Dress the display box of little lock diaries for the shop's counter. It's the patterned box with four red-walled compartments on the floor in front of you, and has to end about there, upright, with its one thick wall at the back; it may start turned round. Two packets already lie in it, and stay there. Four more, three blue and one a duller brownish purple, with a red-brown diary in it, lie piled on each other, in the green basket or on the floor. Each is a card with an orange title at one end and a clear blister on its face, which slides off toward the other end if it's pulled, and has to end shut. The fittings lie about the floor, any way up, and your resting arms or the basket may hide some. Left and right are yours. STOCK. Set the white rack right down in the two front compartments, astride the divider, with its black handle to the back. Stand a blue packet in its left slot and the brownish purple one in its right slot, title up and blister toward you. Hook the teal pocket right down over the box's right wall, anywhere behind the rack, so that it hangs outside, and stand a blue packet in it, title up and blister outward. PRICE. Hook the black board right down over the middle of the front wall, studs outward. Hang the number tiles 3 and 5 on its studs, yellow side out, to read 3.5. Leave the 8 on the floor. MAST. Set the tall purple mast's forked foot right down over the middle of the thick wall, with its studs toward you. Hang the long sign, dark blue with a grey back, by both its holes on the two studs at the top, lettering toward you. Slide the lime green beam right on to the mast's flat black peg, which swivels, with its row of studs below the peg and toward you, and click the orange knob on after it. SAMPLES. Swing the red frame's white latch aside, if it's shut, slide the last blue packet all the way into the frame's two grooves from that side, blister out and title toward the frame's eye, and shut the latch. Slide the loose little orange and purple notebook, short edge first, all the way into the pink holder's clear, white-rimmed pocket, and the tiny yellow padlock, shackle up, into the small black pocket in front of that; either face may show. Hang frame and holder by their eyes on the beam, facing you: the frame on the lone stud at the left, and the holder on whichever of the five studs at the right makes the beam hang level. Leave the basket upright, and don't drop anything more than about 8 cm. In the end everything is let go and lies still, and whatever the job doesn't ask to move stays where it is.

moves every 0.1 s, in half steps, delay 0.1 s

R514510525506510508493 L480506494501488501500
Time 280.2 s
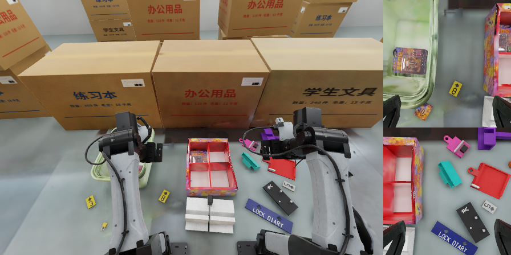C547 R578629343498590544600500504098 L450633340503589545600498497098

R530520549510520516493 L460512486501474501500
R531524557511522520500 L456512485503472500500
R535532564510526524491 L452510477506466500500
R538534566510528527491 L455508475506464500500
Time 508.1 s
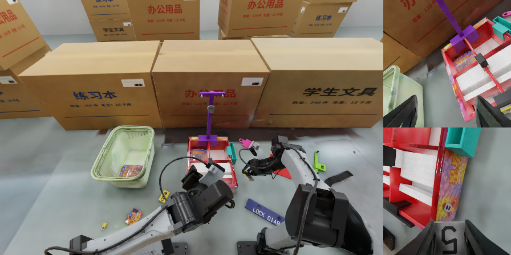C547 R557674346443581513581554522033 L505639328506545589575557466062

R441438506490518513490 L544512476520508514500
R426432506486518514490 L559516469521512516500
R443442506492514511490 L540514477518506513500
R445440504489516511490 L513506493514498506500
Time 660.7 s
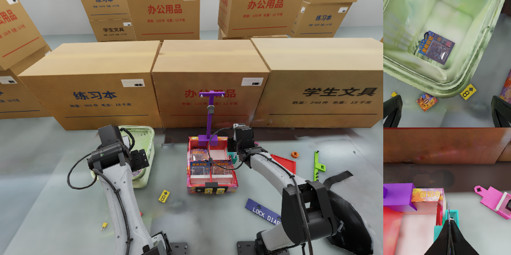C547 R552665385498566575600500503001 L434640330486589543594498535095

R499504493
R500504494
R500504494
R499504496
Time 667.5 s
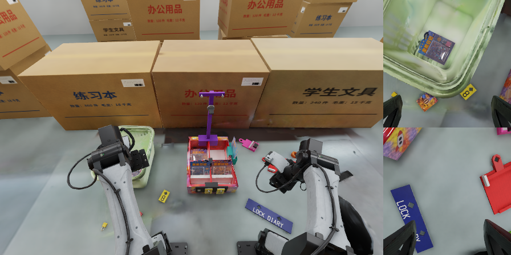C547 R586664329493597525570487570075 L434640330486589543594498535095

R496554442484474501500
R494554443484476501500
R493560436484478501500
R490570425483478503500
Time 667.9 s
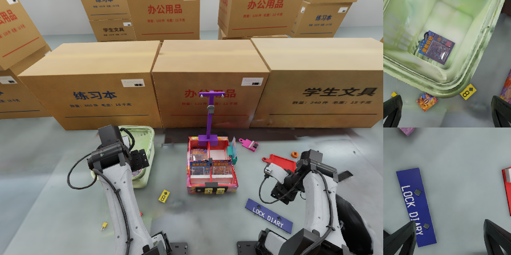C547 R586672322491598519563491577075 L434640330486589543594498535095

R491556435483480503500
R491546443486482503500
R490540451486484503500
R487542448487488504500
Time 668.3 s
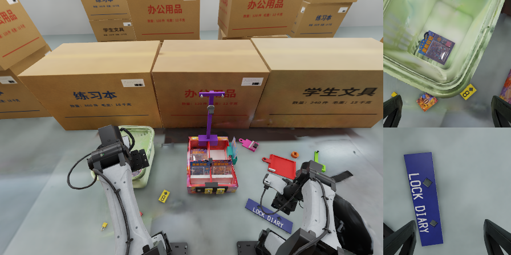C547 R586680315491599514557494582075 L434640330486589543594498535095

R487536451487490504500
R489530455487492504500
R487526459487492504500
R486526460489492506500
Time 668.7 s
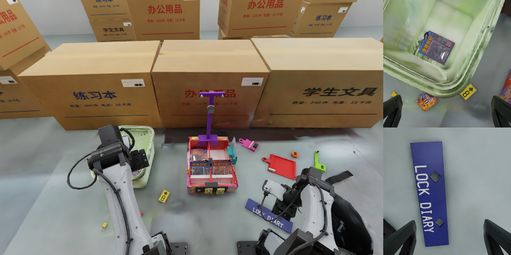C547 R586684312491599511554495584075 L434640330486589543594498535095

R484524462489494506500
R484522462489494506500
R484522462487494507500
R484520465487496507500
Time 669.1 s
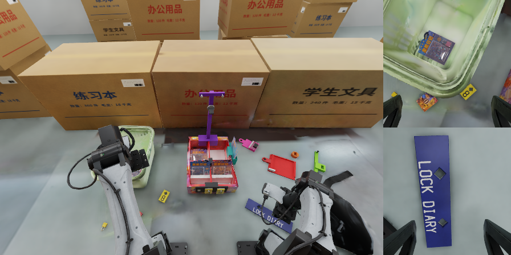C547 R586686310491599510553496585075 L434640330486589543594498535095

R486516469487496507500
R484512473489498506500
R484512473490498507500
R483512472489498509500
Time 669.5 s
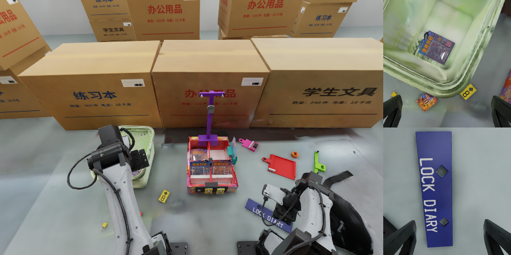C547 R586686309491599510552496585075 L434640330486589543594498535095

R482512473489498509500
R482508476490498507500
R486504480492500506500
R489502486493500504500
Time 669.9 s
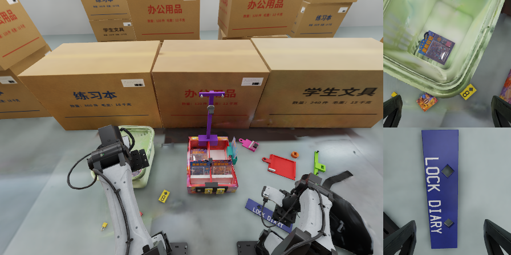C547 R585688307489599507552500586075 L434640330486589543594498535095

R494500492
R496500496
hold
hold
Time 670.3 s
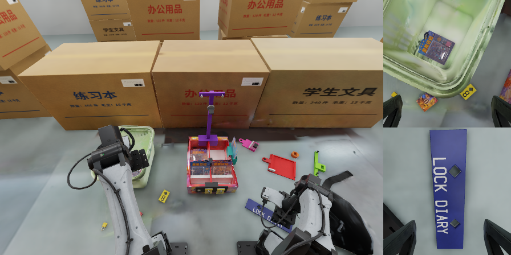C547 R584688306488599505552502586075 L434640330486589543594498535095

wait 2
R501524507504500499500
R501542513506500497500
R504546518507500496500
R507540524508500494495
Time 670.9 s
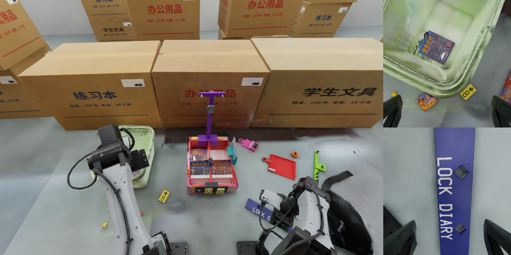C547 R583693304487599503551504586075 L434640330486589543594498535095

R507534524508500497495
R504532518506500497500
R503528517
R504518518507502499500
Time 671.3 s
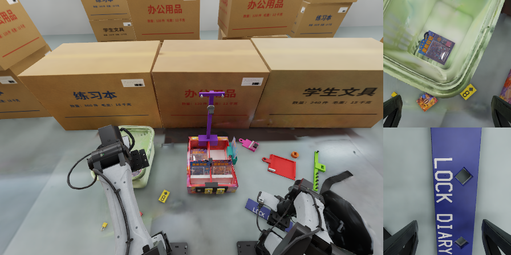C547 R582698305487599504550503586071 L434640330486589543594498535095

R506514517506502497500
R504514516
R501518513503502500500
R501520510
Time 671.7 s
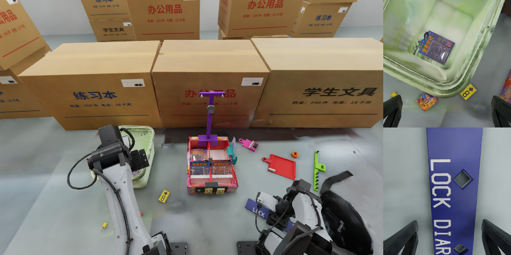C547 R582700305488599505551502586071 L434640330486589543594498535095

R501518510
R503512511
R504506513
R504504513
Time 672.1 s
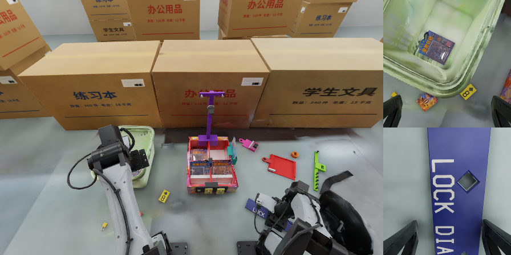C547 R582702305488599504551503586071 L434640330486589543594498535095

R503504511
R503504511
R501502510
R501502510
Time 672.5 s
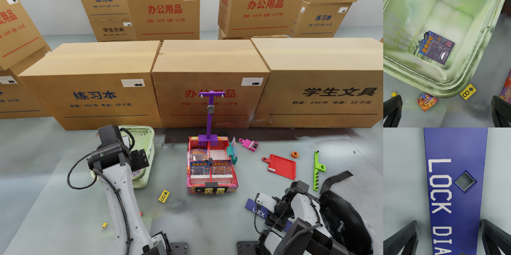C547 R582703306488599505551502586071 L434640330486589543594498535095

R501500507
R500500506
hold
hold
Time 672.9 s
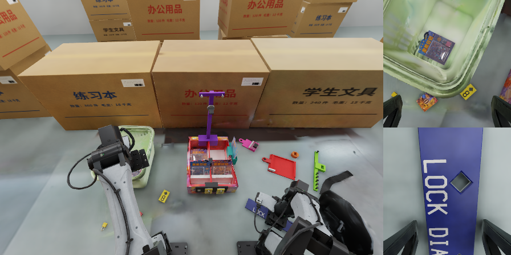C547 R583703306489599505551501586071 L434640330486589543594498535095

hold
R487498487494500506467
R480498475489500511467
R486470480490500507483
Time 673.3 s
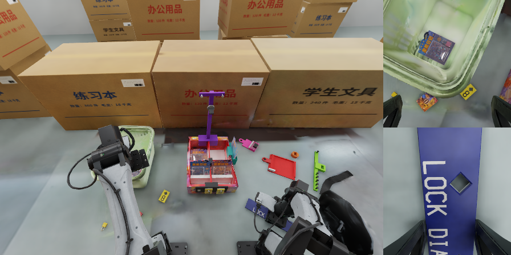C547 R582703306488599505551502586049 L434640330486589543594498535095

R494442489494500503489
R500418508504494493489
R506408525513488484489
R496410533518480479490
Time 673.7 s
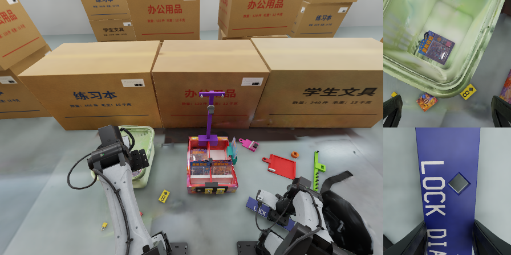C547 R582693309490599509549497587049 L434640330486589543594498535095

R490412535521478476490
R486410542525476472490
R486406551528478472490
R486404559532480473490
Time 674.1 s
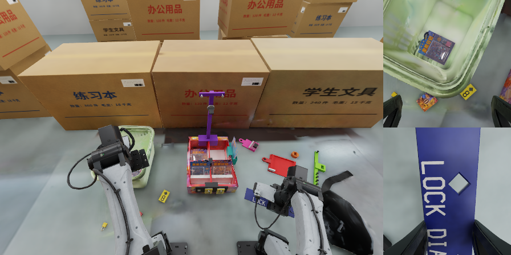C547 R577679316499597523532479592049 L434640330486589543594498535095

R486400565537482474490
R480394571541482476490
R476388575545482477490
R469380585551484480490
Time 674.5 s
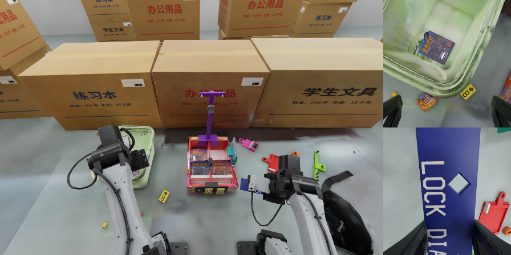C547 R571665325502592539515461591049 L434640330486589543594498535095

R465376592555486484490
R458370596558486487490
R453366600558488490490
R448364603561490493490
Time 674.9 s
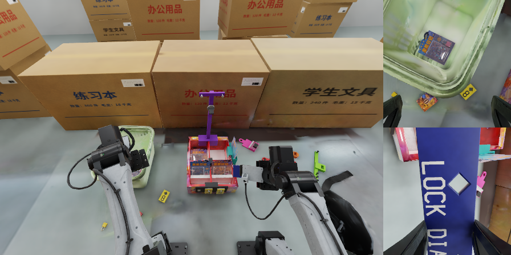C547 R561650336500581558500442581049 L434640330486589543594498535095

R444362605562492497490
R439358603565494500490
R437352603565496503490
R461380579552502504490
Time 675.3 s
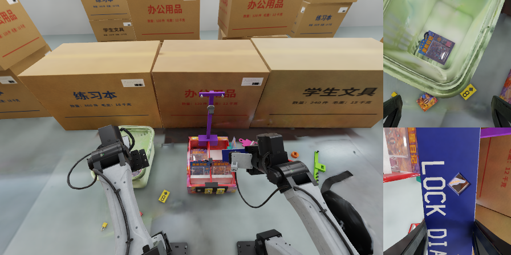C547 R548636348492567574491426567049 L434640330486589543594498535095

R461376579555504507490
R452368582559504508490
R429350591569502513490
R451370572559506511490
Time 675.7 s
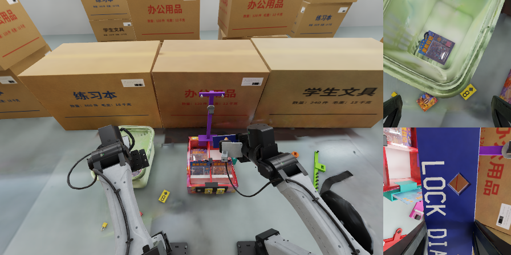C547 R538626358488553584489415552049 L434640330486589543594498535095

R455362571564508515490
R455362568565510517490
R439356572572508518490
R442370564572510518490
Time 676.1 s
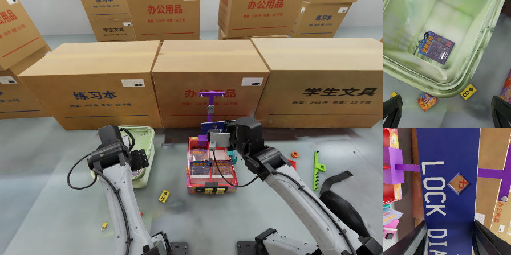C547 R527617367484535592492406534049 L434640330486589543594498535095

R458382554568512517490
R479400538557512517490
R492426531547514513490
R497442528538512510490
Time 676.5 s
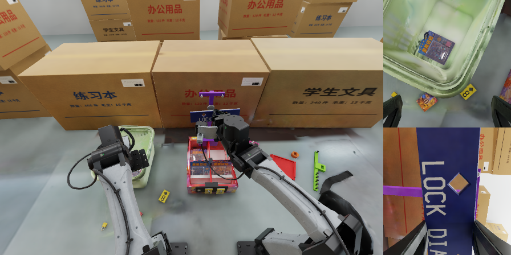C547 R518610373483515597496401514049 L434640330486589543594498535095

R497454525533512507490
R503456520527510507490
R509452517524510507490
R514448517523510508490
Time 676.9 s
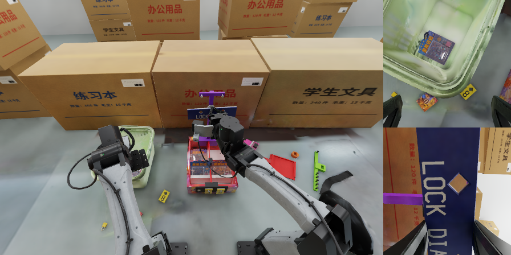C547 R516611376483509598495400509049 L434640330486589543594498535095

R517450520520510508490
R520452523517510508490
R518448516517510508490
R521442516518510510490
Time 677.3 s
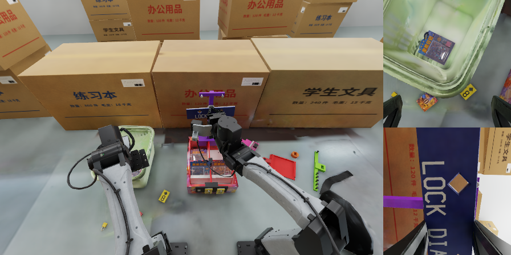C547 R515613378484510598495401509049 L434640330486589543594498535095

R523436514521510510490
R523436514521510510490
R521436513521508510490
R521436510521508510490
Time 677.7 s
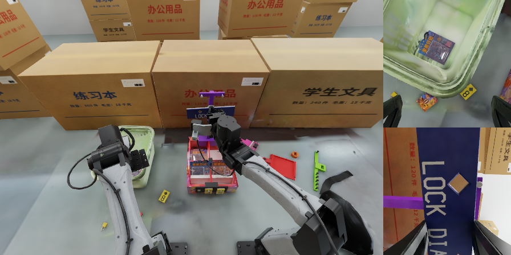C547 R515613379484510598495401509049 L434640330486589543594498535095

R520434508521508510490
R518434507521508510490
R518436507520508508490
R517442506518508510490
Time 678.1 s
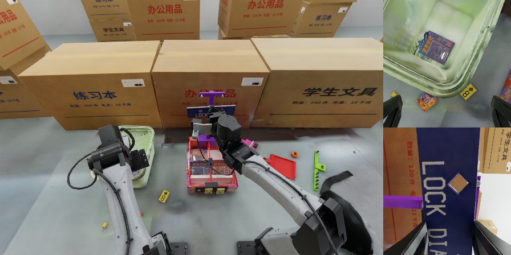C547 R516610380485507599496400506049 L434640330486589543594498535095

R513458504513506507490
R510478501507504504490
R506492500
hold
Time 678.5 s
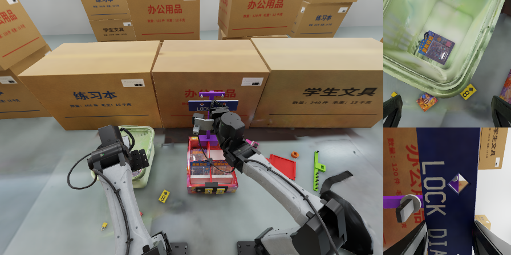C547 R517604380487500599499400500049 L434640330486589543594498535095

hold
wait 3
R496502513
R493502524499496499490
R494502534
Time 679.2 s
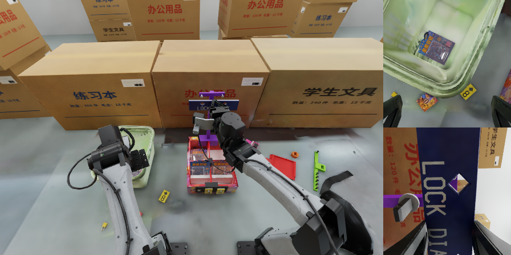C547 R518604382488500599499400500049 L434640330486589543594498535095

R494506534
R493506527499494499490
R490504521499492499490
R490502518499492499490
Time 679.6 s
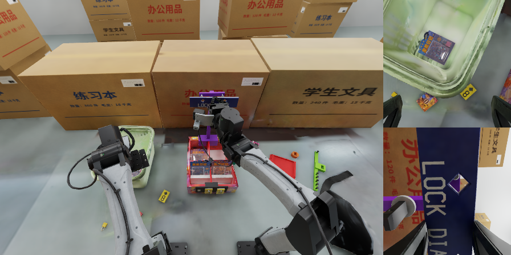C547 R518605386488501599499400500049 L434640330486589543594498535095

R492500517500494500490
R490502518
R490506518
R492504514
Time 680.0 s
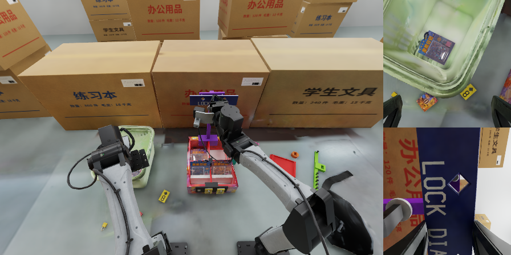C547 R518604389488500599499400500049 L434640330486589543594498535095

R492504508
R493500504
R492500503
R492500503
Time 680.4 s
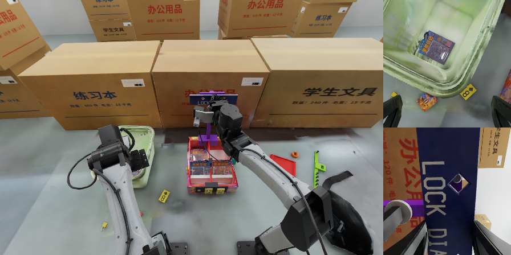C547 R518604390488500599499400500049 L434640330486589543594498535095

R493504504
R494504503
R496502501
hold
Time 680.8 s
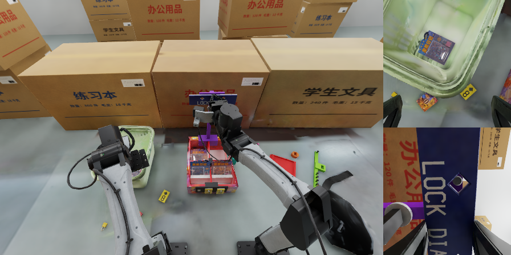C547 R517605390486501599499400501049 L434640330486589543594498535095

hold
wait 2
R499500504
R499498507
R499500510
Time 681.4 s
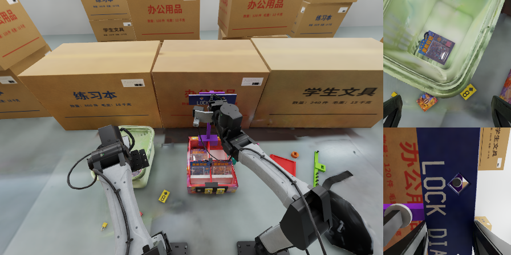C547 R517604391485500599499400500049 L434640330486589543594498535095

R499500510
R500502511
R500502511
R501502507
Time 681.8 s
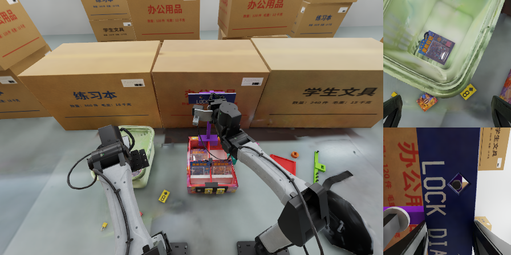C547 R517604392486500599499400500049 L434640330486589543594498535095

R501502504
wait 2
R501500504
R501500510
R501500513
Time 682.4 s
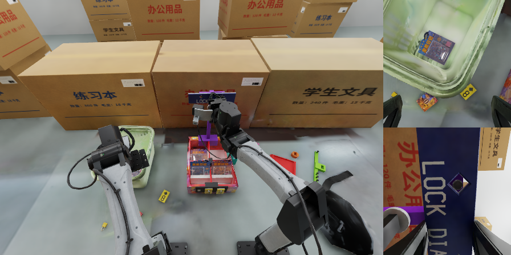C547 R517604393486500599499400500049 L434640330486589543594498535095

R501500513
R500502511
R500502511
R499504507
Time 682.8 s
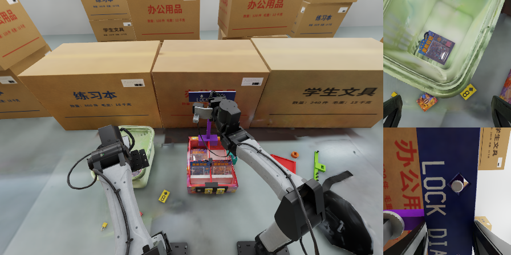C547 R517604395486500599499400500049 L434640330486589543594498535095

R499504504
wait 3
R500506500
R497508500
R497514500
R497518500
R497518500
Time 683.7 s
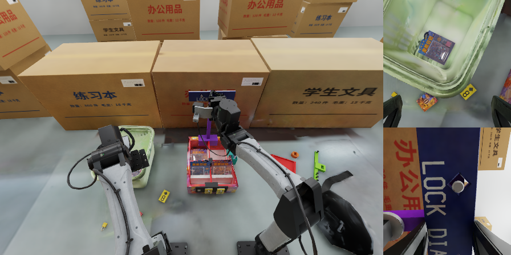C547 R517604396486500599499400500049 L434640330486589543594498535095

R497520500
R497522500
R497524500
R497524500
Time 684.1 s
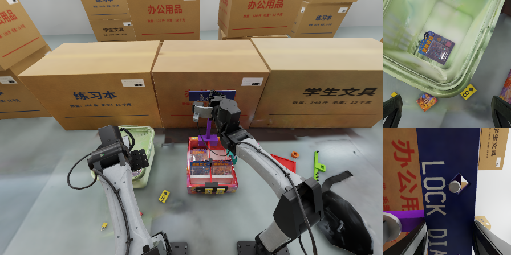C547 R517603396486499599500400499049 L434640330486589543594498535095

R497524500
R497520500
R499512499
R499506499
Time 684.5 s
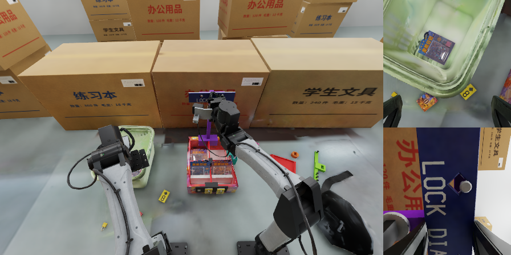C547 R517606396486500599499400500049 L434640330486589543594498535095

R499506499
R499506499
R499506499
R500506500
R500506500
R500506500
R500506500
R500506500
R500504500
R500504500
R500506500
R500504500
R500504500
R500504500
R500504500
R500504500
R500504500497500500514
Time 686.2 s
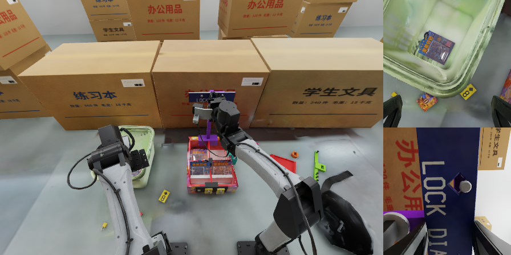C547 R517606396486500599499400499049 L434640330486589543594498535095

R503504500497502500511
R504502482499500499508
R504492467
R508492458
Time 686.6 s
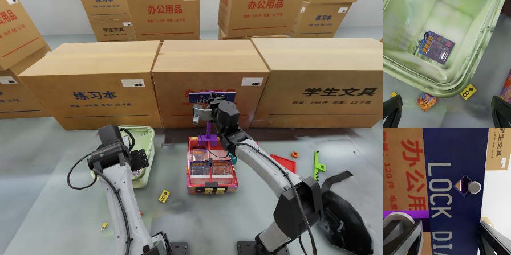C547 R517607395485502599499400501060 L434640330486589543594498535095

R508492466
R510492473
R510492476
R511492472
